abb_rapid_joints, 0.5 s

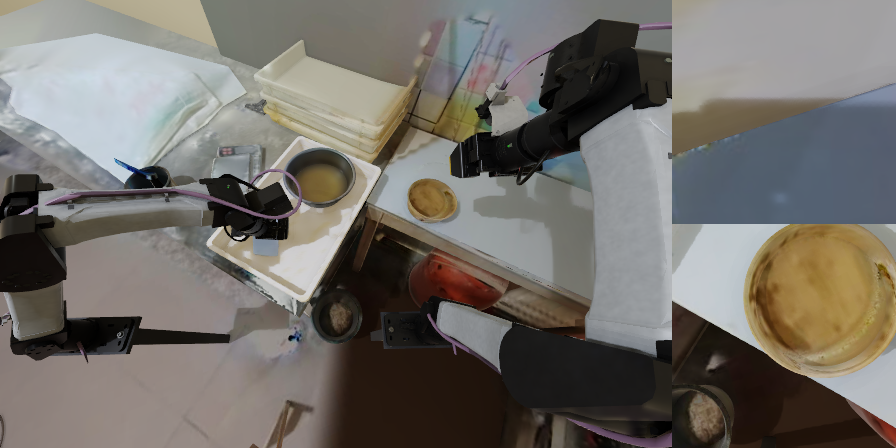R joints -15 73 86 -76 -8 -16, 271 -448 275, 46 2 -89, 6 -100 1, 55. L joints -62 132 103 -55 -18 -58, 266 17 24, 33 7 -94, -2 -100 -8, 89. Camera -24 -175 609, 46 -2 -89, -2 -100 1
T_ROB_R: MoveAbsJ [-14.9,72.8,85.7,-76.3,-7.9,-16.5], vmax, fine, tool0;
T_ROB_R: g_MoveTo 54.9;
T_ROB_L: MoveAbsJ [-61.7,131.9,102.8,-55.1,-18.4,-58.5], vmax, fine, tool0;
T_ROB_L: g_MoveTo 88.6;

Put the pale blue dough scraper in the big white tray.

T_ROB_R: MoveAbsJ [-20.6,64.6,65.5,-62.0,-17.2,-31.1], vmax, fine, tool0;
T_ROB_R: g_MoveTo 43.9;
T_ROB_L: MoveAbsJ [-62.6,127.7,107.9,-64.1,-18.3,-58.5], vmax, fine, tool0;
T_ROB_L: g_MoveTo 88.4;
